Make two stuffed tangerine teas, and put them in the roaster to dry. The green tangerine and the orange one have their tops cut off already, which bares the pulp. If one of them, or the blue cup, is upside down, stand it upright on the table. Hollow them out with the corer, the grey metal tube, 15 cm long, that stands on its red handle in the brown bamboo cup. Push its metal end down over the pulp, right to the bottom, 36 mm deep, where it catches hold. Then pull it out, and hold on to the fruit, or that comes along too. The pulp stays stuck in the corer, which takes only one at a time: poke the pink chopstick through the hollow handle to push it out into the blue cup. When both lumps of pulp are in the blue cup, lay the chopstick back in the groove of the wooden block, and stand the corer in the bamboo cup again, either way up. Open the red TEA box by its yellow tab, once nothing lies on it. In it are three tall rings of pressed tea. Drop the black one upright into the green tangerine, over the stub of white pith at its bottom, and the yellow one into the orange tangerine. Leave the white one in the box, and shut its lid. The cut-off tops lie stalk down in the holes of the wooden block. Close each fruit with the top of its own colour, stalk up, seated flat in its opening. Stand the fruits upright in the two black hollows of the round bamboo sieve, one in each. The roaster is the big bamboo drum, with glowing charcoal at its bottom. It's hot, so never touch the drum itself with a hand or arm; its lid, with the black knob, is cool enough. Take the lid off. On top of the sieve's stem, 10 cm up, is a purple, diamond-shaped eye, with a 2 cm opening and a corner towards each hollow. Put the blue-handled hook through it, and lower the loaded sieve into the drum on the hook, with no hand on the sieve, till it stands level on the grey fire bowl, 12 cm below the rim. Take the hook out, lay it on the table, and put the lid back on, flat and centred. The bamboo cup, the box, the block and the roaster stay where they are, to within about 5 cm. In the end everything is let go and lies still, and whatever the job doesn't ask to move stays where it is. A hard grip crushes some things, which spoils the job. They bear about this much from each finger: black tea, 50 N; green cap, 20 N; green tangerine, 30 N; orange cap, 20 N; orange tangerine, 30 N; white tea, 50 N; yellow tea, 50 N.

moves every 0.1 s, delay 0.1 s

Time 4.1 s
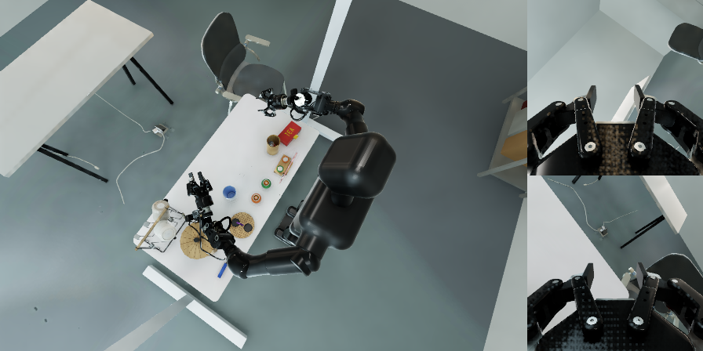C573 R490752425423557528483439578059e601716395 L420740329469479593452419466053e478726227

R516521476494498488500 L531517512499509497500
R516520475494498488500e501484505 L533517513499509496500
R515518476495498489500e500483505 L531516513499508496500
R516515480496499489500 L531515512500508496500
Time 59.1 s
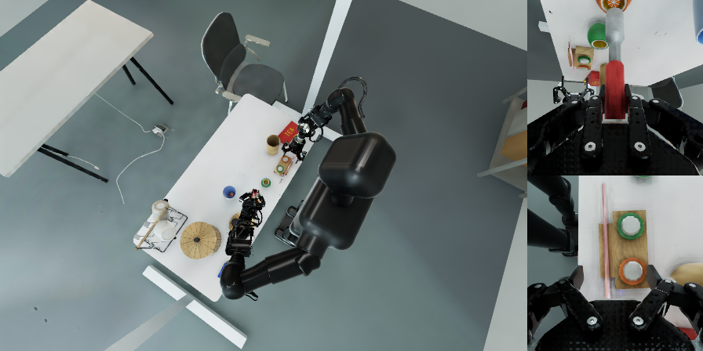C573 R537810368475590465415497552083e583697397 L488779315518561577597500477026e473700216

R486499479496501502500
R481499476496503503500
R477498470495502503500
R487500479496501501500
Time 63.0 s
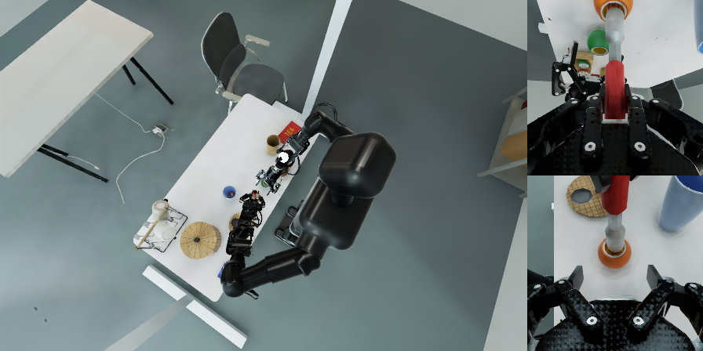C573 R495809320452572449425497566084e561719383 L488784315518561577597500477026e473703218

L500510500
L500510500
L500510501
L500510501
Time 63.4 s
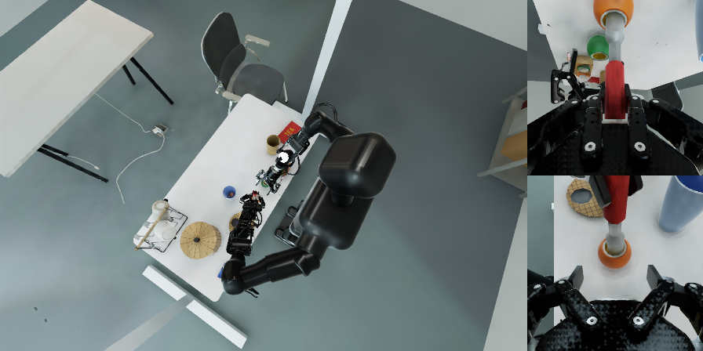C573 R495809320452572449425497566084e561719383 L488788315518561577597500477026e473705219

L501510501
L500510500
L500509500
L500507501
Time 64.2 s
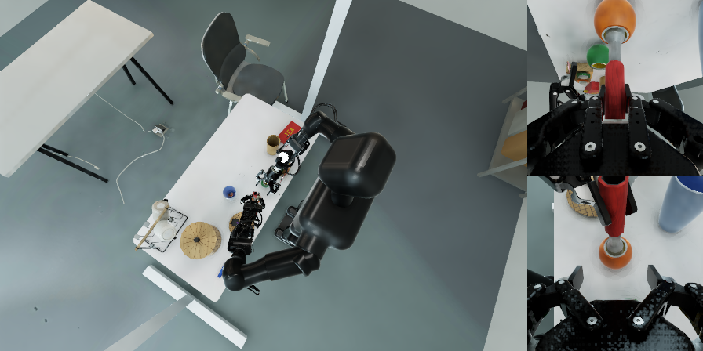C573 R495809320452572449425497566084e561719383 L488793315519561577597500477026e473709221

L499506499
L499506498
L499506497
L499506496
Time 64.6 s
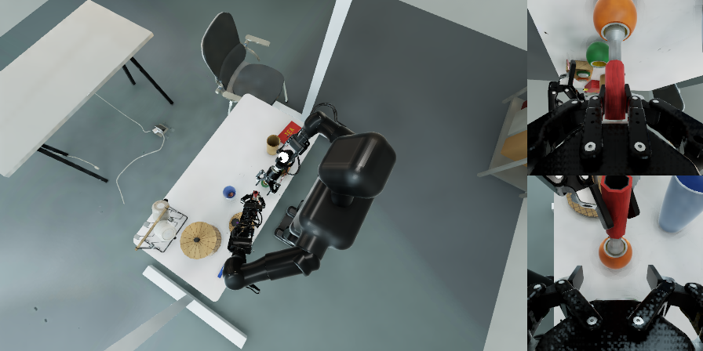C573 R495809320452572449425497566084e561720383 L488793316519560578597500476026e473710221

L499506496
L499506496
L499506496
L499506496
R500503497499507500500 L499506496
R499506495499515500500 L499506496
R502509491499517499500 L499506496
R501510489499517499500 L499506496
R498513487499514499500 L499506496
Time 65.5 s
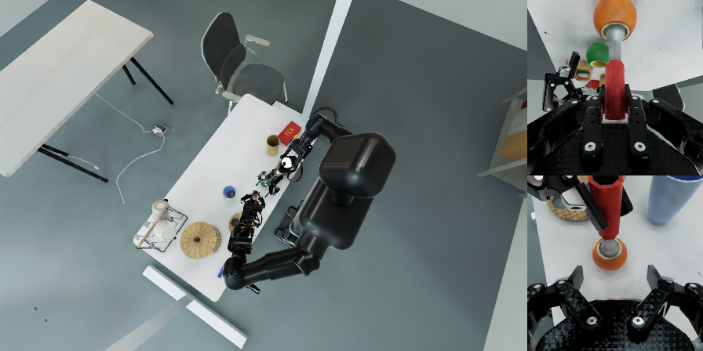C573 R493811319442571460441497581084e563725381 L488793316519560578597500476026e473710221

R496515486499511499500 L499506496
R496510491500507499500 L499506496
R496508493 L499506496
R493508495 L499506496
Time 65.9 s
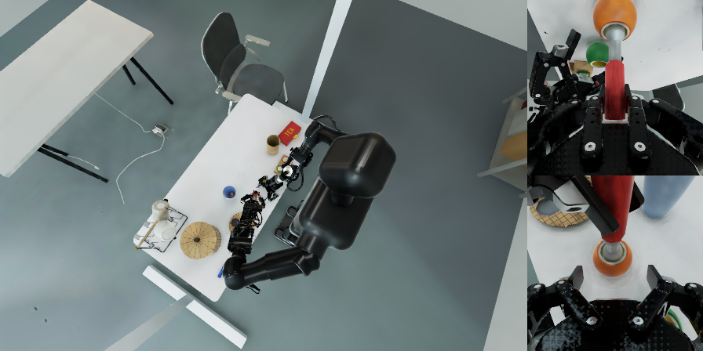C573 R491815315438571468452497588084e563732376 L488793316519560578597500476026e473710221

R493509495 L499506496
R495507495 L499506496
R496505497 L499506496
R496504497 L499506496
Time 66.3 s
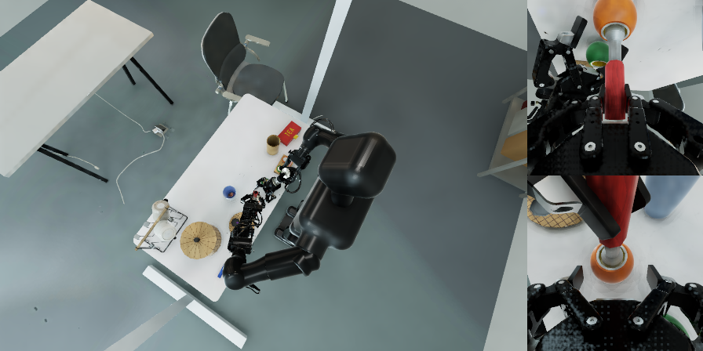C573 R489818314438572469453497588084e561734373 L488793316519560578597500476026e473710221

R496505497e502507495 L499506496
R497505497e503507495 L499506496
R499505498 L499506496
R498503498 L499506496
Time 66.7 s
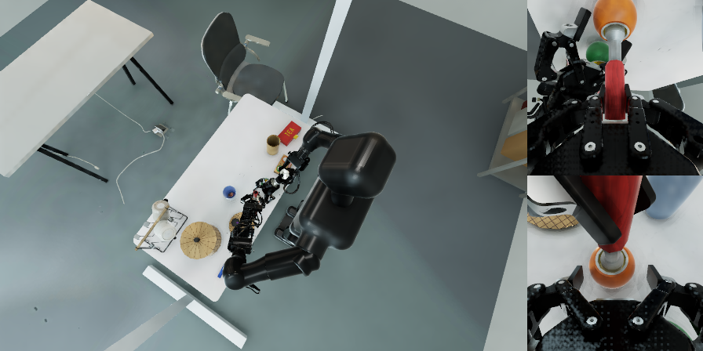C573 R487820313438572469453498588084e561736371 L488793316519560578597500476026e473710221

R499501499500499500494 L499506496
R500501500500500500494 L499506496
R500500501500500500488 L499506496
R500500501500500500488 L499506496
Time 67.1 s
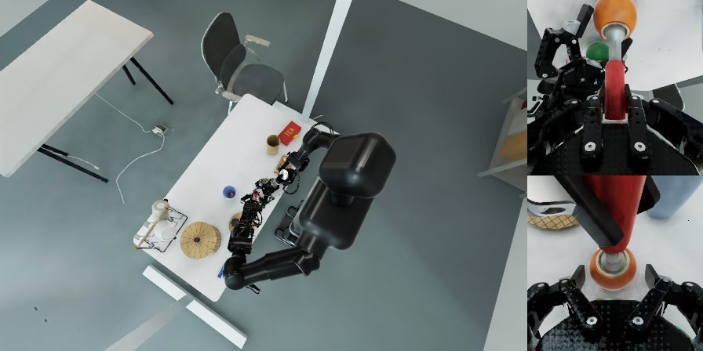C573 R487821313438572468453498588078e561736370 L488793316519560578597500476026e473710221

R500500500500500500488 L499506496
R500500501500500500488 L499506496
R500500501500500500488 L499506496
R499500501500500500491 L499506496
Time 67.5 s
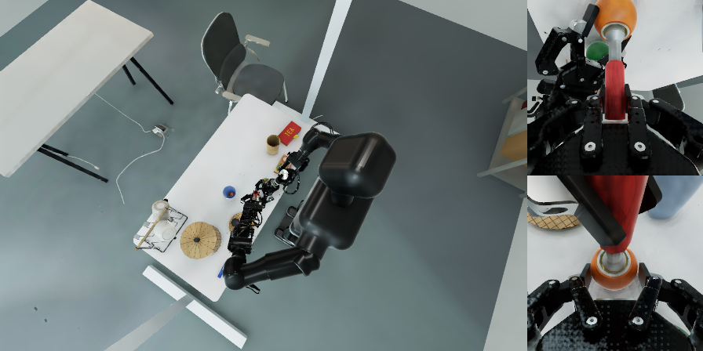C573 R487821312438571468452498588063e561736370 L488793316519560578597500476026e473710221

R499501502500500500494 L499506496
R499501502500500500494 L499506496
R499501502501500500494 L499506496
R500501502501501500504 L499506496
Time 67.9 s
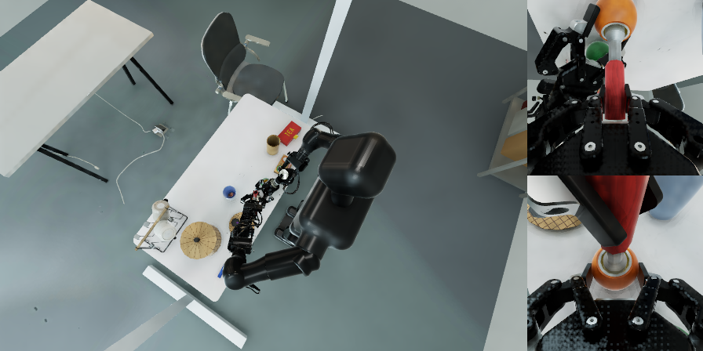C573 R487821312438571467452499588061e561736370 L488793316519560578597500476026e473710221

R500501502 L499506496
R500501502 L499506496
R500501502 L499506496
R500501502 L499506496
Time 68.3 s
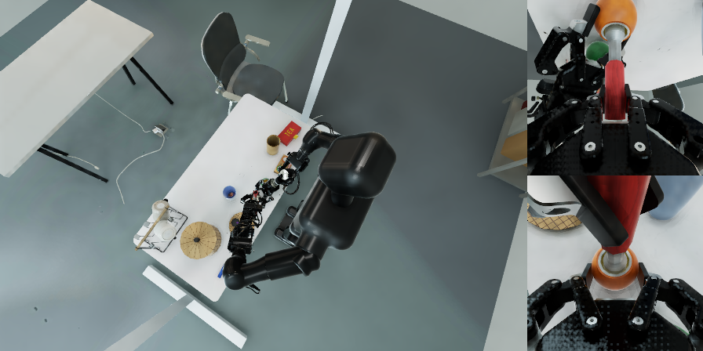C573 R487821312438571468452498588061e561736370 L488793316519560578597500476026e473710221

R499500502 L499506496
R499500502 L499506496
L499506496
L499501496
L499495496
L499485497
L500476499
L500471501
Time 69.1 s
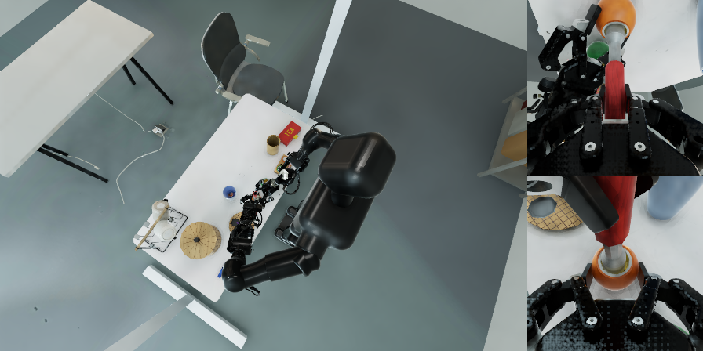C573 R487821312438571468453498588061e561736370 L488790315518561577597500477026e473707220

L500470501
L499481501
L497492501
L498499500
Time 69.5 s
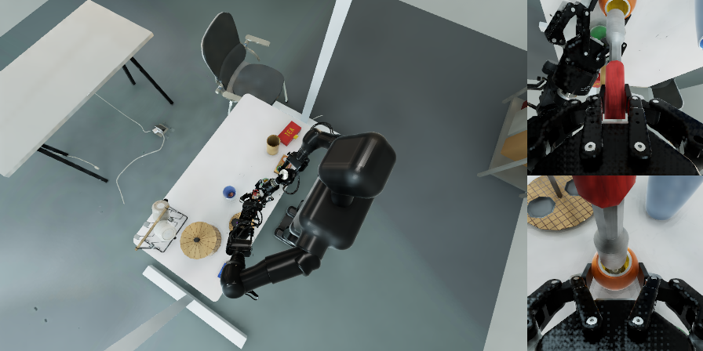C573 R486821312437571468453498588061e561736370 L488781315519561577597500476026e473702217

hold
hold
R501501500500500500520
R501501500500500500520
R501500498499499500514
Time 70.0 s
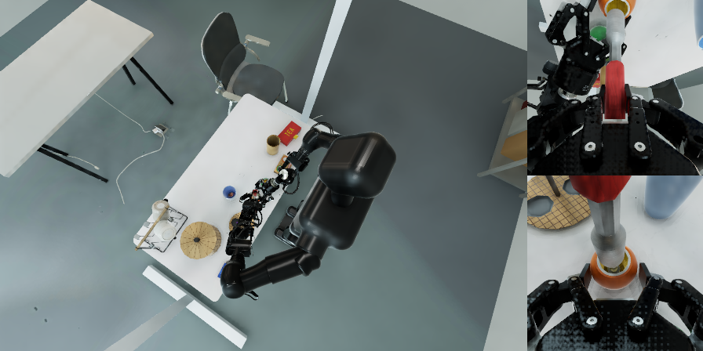C573 R486821313437572469453497588071e561736370 L488781315519561577597500476026e473701217

R501499497
hold
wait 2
R509486503 L497483501
R518473509 L494467501
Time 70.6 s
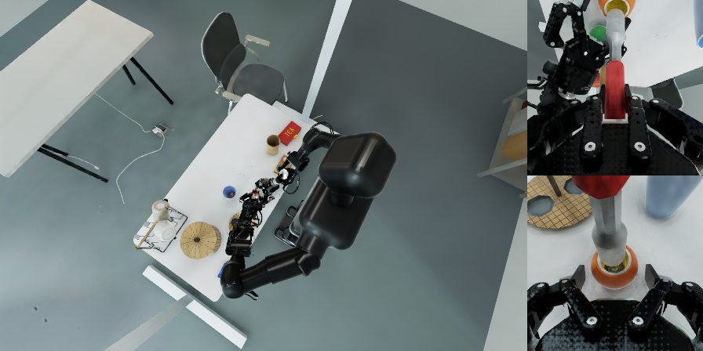C573 R487820313438571468452498588079e562735372 L488780315519562577597500477026e473700216

R520469522501498499494 L478463503502498501490
R520470531503495499494 L462470503501496501490
R518479536504494498488 L460479502500495501490
R517489536504493497488 L467482503501496501490
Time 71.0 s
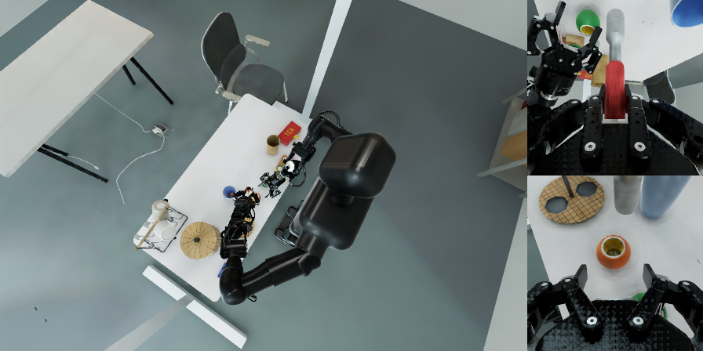C573 R496809320441573466447498585073e567726383 L478768316516561578598499480026e473694214

R516493537504493497488 L471485502500497501490
R510495525503496499488 L481490502
R511498524504496499488 L481492503500498501490
R518499525504494497488 L477493503500497500490
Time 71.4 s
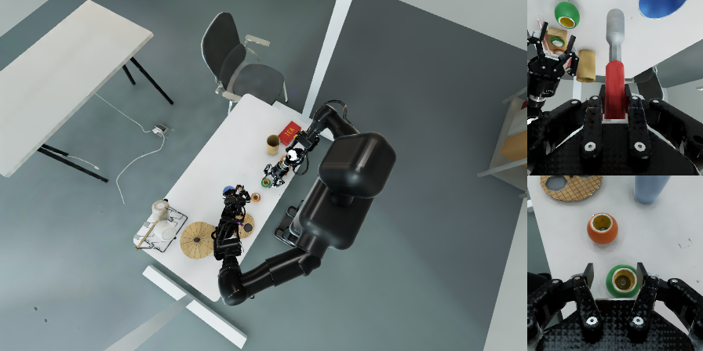C573 R503806331447577464440496580057e572717390 L468763317513561578599500484026e473692214

R520499533504494497488 L471492504500496500490
R512499522503496498488e514491508 L483495503
R513501523503497498488e514492507 L484499504500499501490
R519501525503495497493 L482502504500498500490
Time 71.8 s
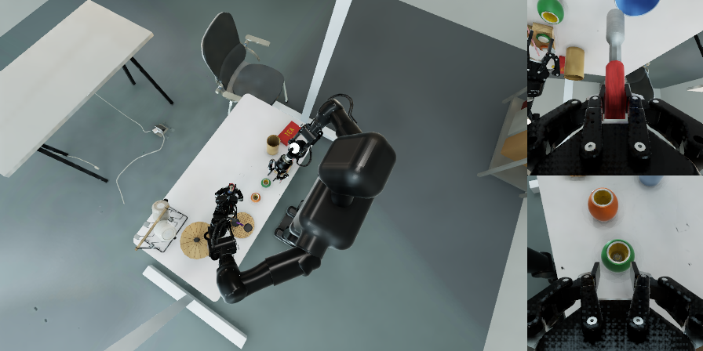C573 R511806341453580463433495574039e577711394 L458761318509561579599500488026e473691216

R523503532505495496500 L478503505
R513500523503497498500 L487502504500499500490
R514501522503497498500 L492502503
R519502525503495497500 L494502502500499500490
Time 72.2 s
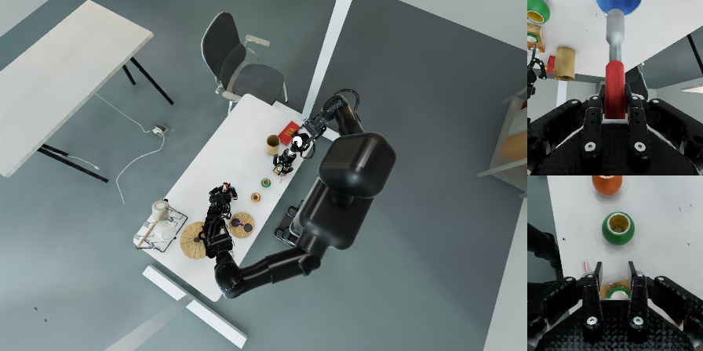C573 R518807349459584464428495569036e581707396 L452761319507561579600501491026e472692219

R523503531504495497500 L492502502
R514501522503497498500 L496502502
R515501521503497498500 L499502501
R519501524504495497500 L502501501
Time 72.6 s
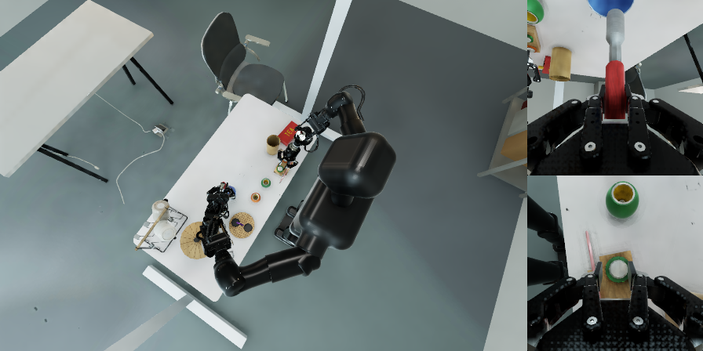C573 R526808358465587464423495564036e585703397 L449761320506561579600501492026e471693220

R524503531505495496500 L502501501
R513500521503497498500 L502501501
R515501521503498498500 L502501501
R520501524504495497500
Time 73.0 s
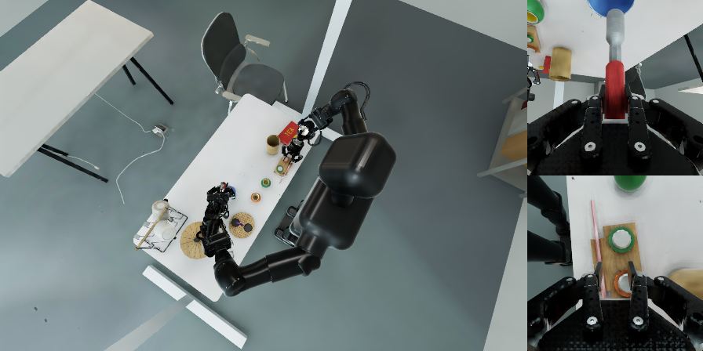C573 R534809367471590466419496559036e588700398 L449761320506561579600501492026e471693220

R523502529504495496500
R514501520503497498500
R512501517503498499500
R512500515502498498500
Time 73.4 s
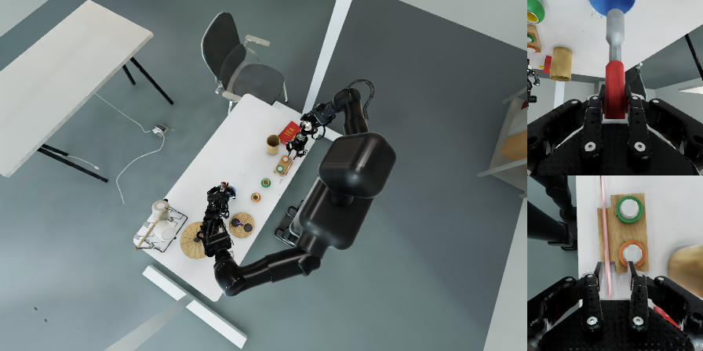C573 R542810375477592469415497553036e591698398 L449762320506561579600501492026e471693220

R512501515502498498500
R508500512502498499500
R507500510502498499500
R506500508
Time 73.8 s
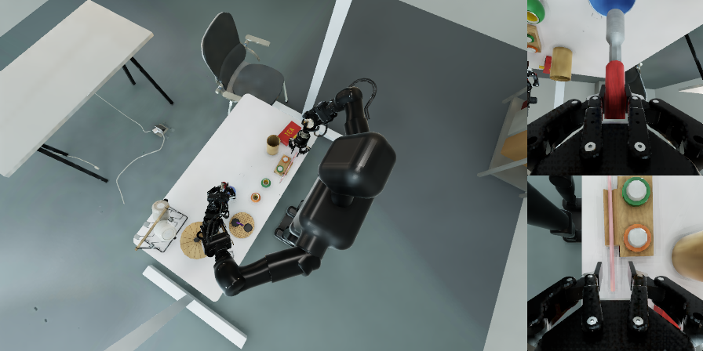C573 R547810380480593470414497550036e592697398 L449762320506561579600501492026e471693220

R505500507501499499500
R505500507e495495500
R504500507501499499500e494495500
R502500507
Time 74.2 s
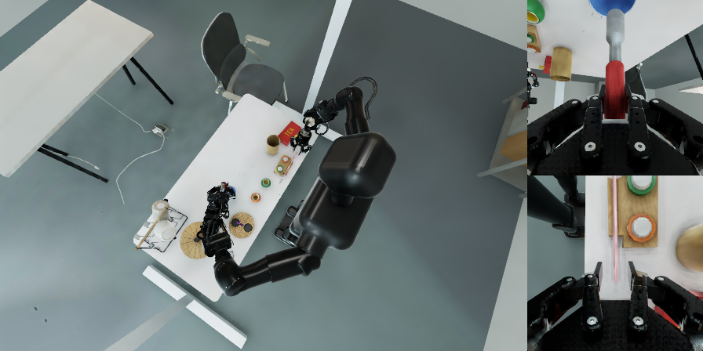C573 R550810383482594471413498549036e592696398 L449762320506561579600501492026e471693220

R501500504
R502500502
hold
hold
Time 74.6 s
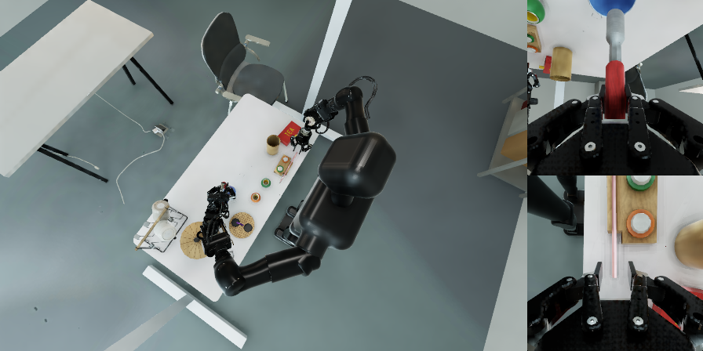C573 R550810384482594472413498549036e591696398 L449762320506561579600501492026e471693220

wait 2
R499509497
R497517494
R497514494
R497511495
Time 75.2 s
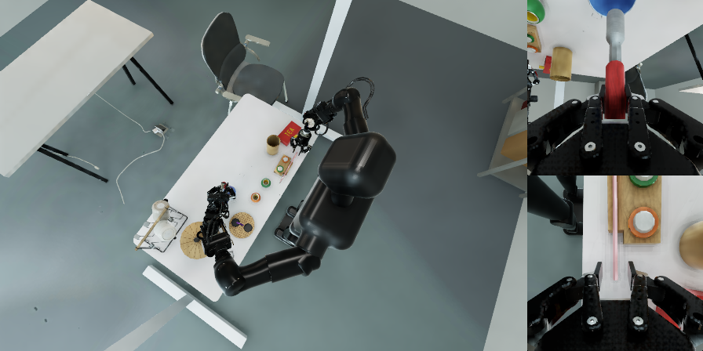C573 R550815383483594472412498548036e589698398 L449762320506561579600501492026e471693220

R496511496
R496511495
R497509496
R497506497e491503498
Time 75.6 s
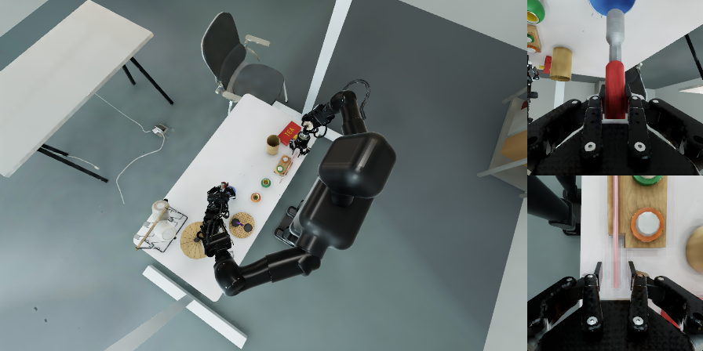C573 R549818382483594472413498548036e587701398 L449762320506561579600501492026e471693220

R497506497e490503498
R496506498
R496506498
R498505499
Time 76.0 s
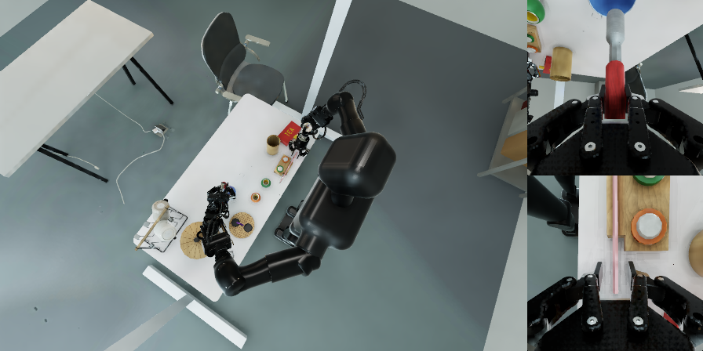C573 R549821381482594472413498548036e584703397 L449762320506561579600501492026e471693220

R498503499
R498501499500500500464
R498501499500500500464
R498500500500500500477
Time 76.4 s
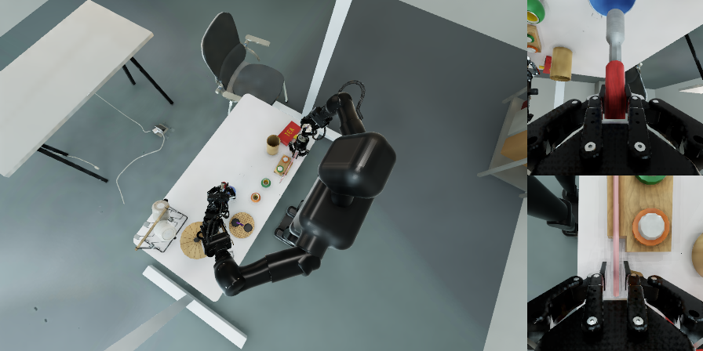C573 R548822380483594472412498548015e584704397 L449762320506561579600501492026e471693220

R499500500500500500494
R499500500500500500494
R499500500500500500494
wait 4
R499486500 L500511500
R499471500 L500521500
R492465500502497503494 L500527499500499499490
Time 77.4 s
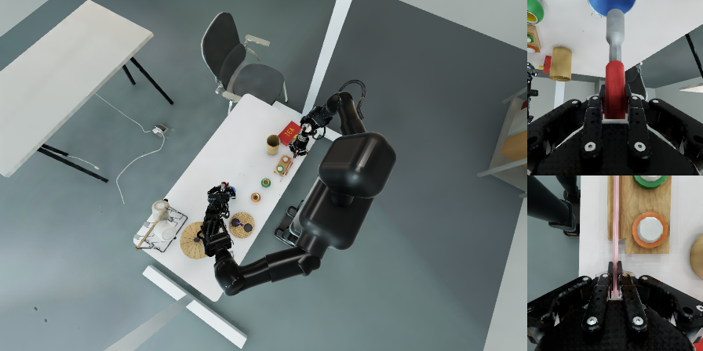C573 R548819380483594471412499548007e584701397 L450764320506561579600501491026e471694221

R486466498504493505494 L500527499
R489479497503495504494 L500518499
R484483496504493505494 L500515499
R478482493507489507494 L499515500500500499490
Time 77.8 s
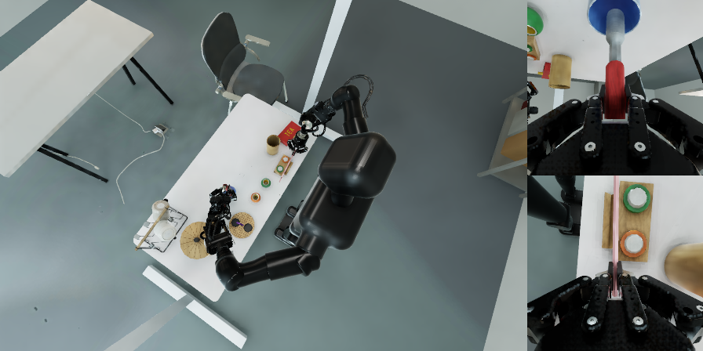C573 R543807379481595475409492540007e587692398 L450772321506560580600500492026e471699223

R480485493505491506494 L500514499
R480484492505491506494 L500510499
R476481492507488507494 L499507500
R480484492504491506494 L499506499
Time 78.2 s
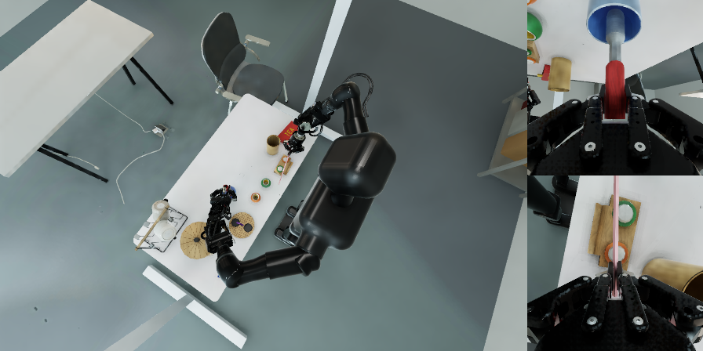C573 R535801377476595480405482527007e586689397 L450776321507560579600499492026e471702224

R480484492505491506494 L500503499
R477481490507488507494
R481484490505490506494
R481484491505491506494
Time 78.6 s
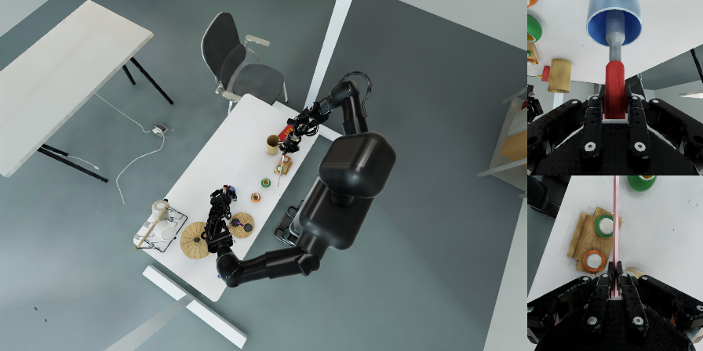C573 R527795374471594484405472511007e583685396 L450777321507560579600499492026e471702225

R477480490507489508494
R481483491505491507494
R482483490505491506494
R478480489507488507494
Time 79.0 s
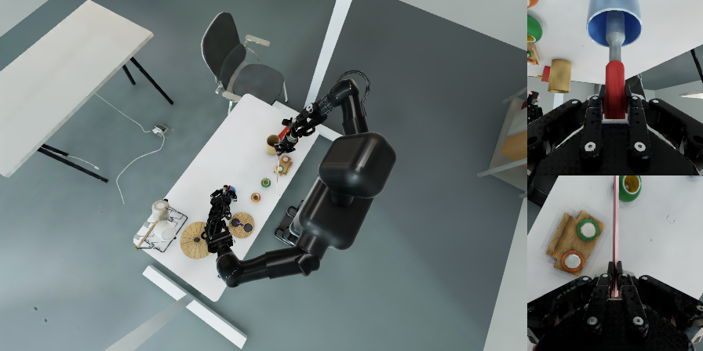C573 R519788371464593487407464497007e581682395 L450777320507560579600499492026e471702225

R482484490505491506494
R483484491506491506494 Le499496503
R478480489508489508494 Le499495503
R482483489505491506494 L499497502
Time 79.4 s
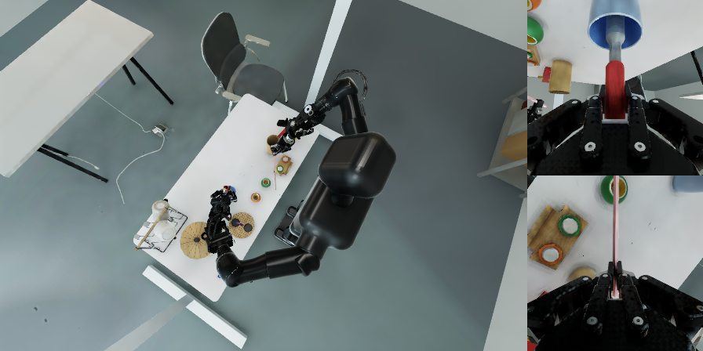C573 R511781368458590491412457480007e578679394 L450778320507561579600499492026e471702225

R483483489505491506494
R479479488507489508494
R484483489505491506494
R484484489506491506494
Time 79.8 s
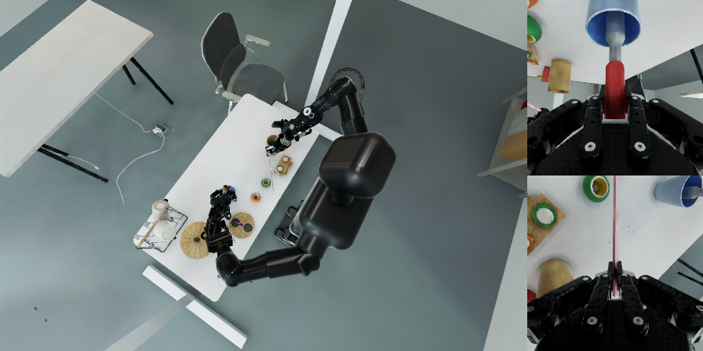C573 R503773364450586492420451465007e575675392 L449777320507561579600499492026e471701225

R480479487508489508494
R484483488506491506494
R484483488506491506494
R480479486508489508494
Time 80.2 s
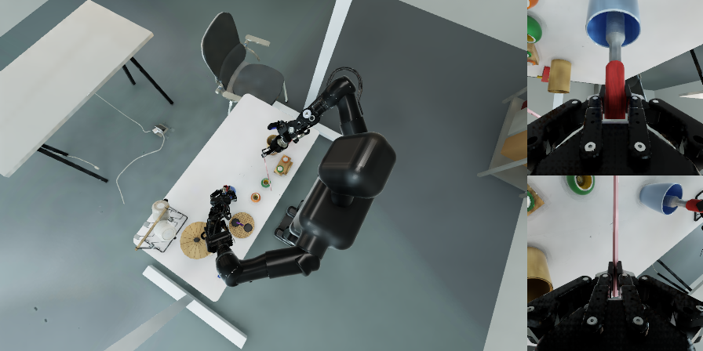C573 R496766360444583494430449451007e572672389 L449777320507561579600499492026e470701225

R484483488505492507494
R485484488505492506494
R481479486508489508494
R485483488506492506494
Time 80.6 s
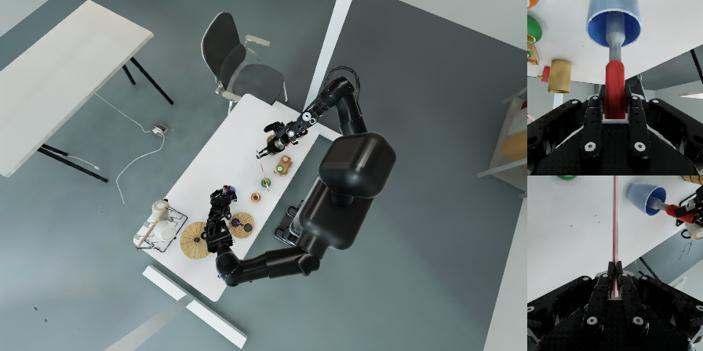C573 R488759355437577494442448437007e569669387 L449777320507561579600499492026e470701225

R485483488506492506494
R481479486508490508494
R485482488506492507494
R485483487506492507494
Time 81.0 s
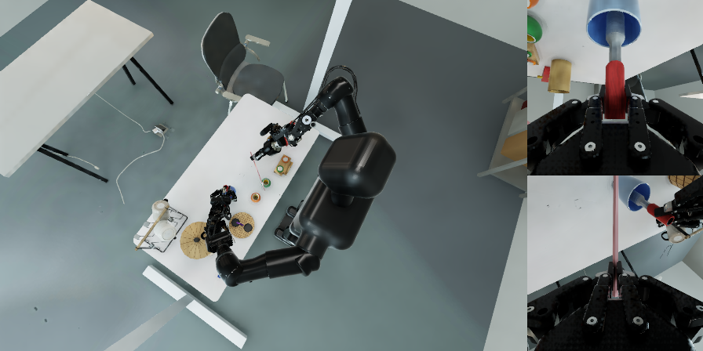C573 R481751350431572493456450426007e566666383 L449777320507561579600499492026e470701225

R481478485508490508494
R485482487506492506494
R486483487506492507494
R482479484508489509494
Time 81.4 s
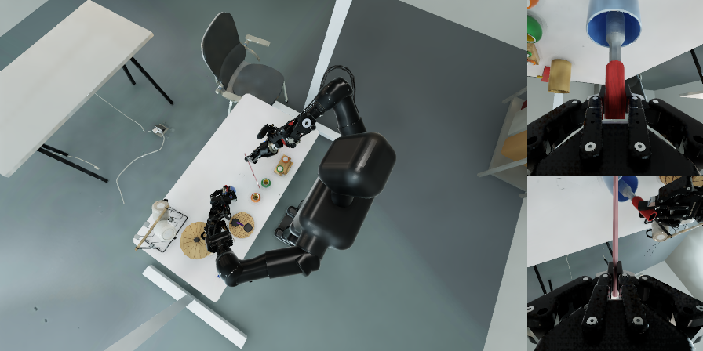C573 R475744346425566491469454417007e564663380 L449777320507561579600499492026e470701225

R486483487506492507494
R486482486507493506494
R483478483509490508494
R486482486506492507494
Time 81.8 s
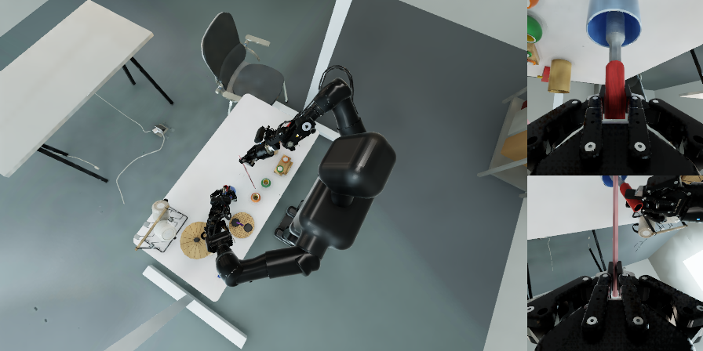C573 R468736340420559488484461409007e562661376 L449777320507561579600499492026e470701225

R487484486506493507494
R483479482508490509494
R487482485506492506494
R487482486507493506494 Le499496504
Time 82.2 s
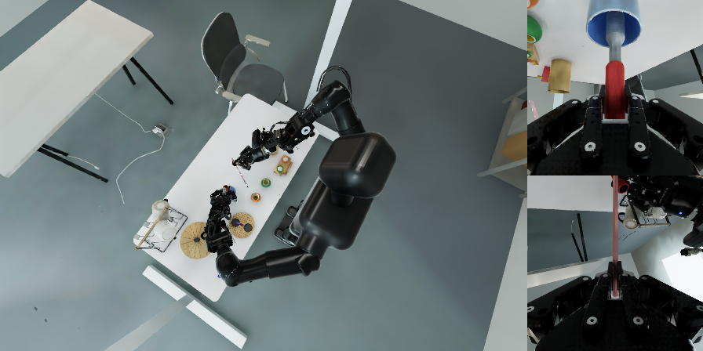C573 R462728334416552484499469405007e559659372 L449777320507561579600499492026e470701226

R484478482509491509494 Le499496504
R488483484506492507494e495500494
R488483484506492507494e495500495
R485481484508492508494 L500502499
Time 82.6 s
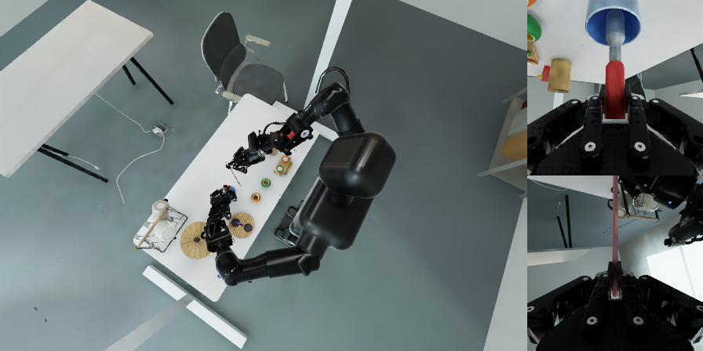C573 R456721328413545479513479403007e557657369 L449777321507560579600499492026e470700226

R488484485506493507494 L500502499
R490486486505494506494
R490487487506494506494
R490487488506494505494
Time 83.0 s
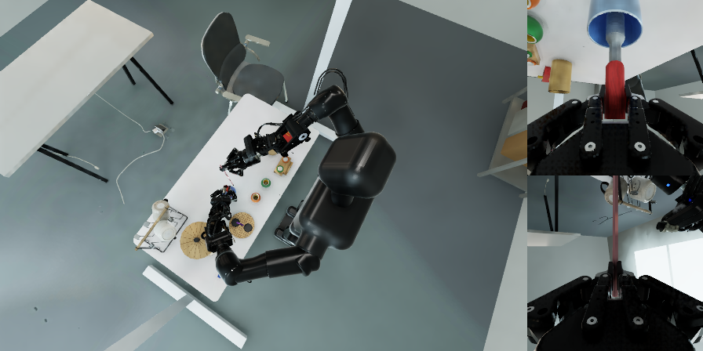C573 R451714322411538475523490403007e555657366 L450778320507561579600499492026e470700226

R493491491504496504494
R495493494503497503494
R496500494503497502494
R496504496502498502494
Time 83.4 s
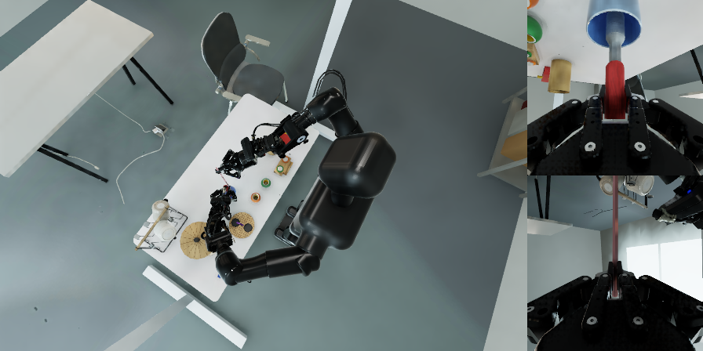C573 R448710318411535471529497404007e554656363 L449778320507561579600499492026e470700226

R497507496502498502494
R498508497
R498508497502498501494
R497507497502498501494
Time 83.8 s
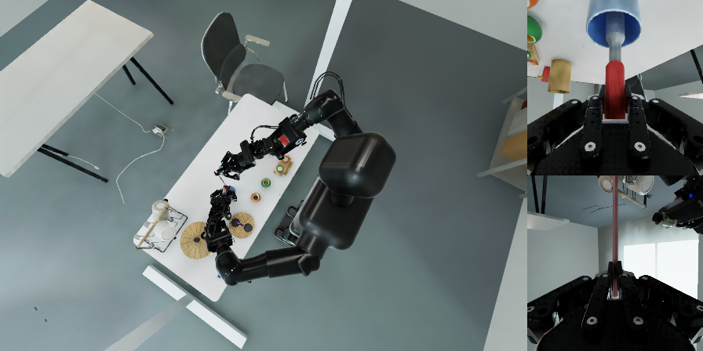C573 R447712317411533470532500405007e552657362 L449778320507561579600499492026e470700226

R498505498
R500502499
hold
Re500503504
